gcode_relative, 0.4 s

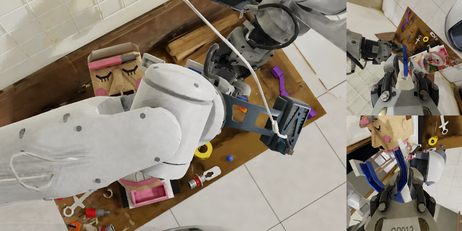R 418 -137 359, -13 57 -81, -21 -81 -54, 20. L 349 -130 453, 24 -45 -86, -73 50 -47, 27. Camera 175 1 1114, 25 -6 -97, -25 -97 0

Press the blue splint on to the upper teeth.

T1 G91 G1 X-0.4 Y0.1 Z-0.1 A0.0 B0.0 C0.0 S5.3
T2 G91 G1 X0.4 Y-3.7 Z-6.0 A-0.6 B0.0 C-0.1 S25.8
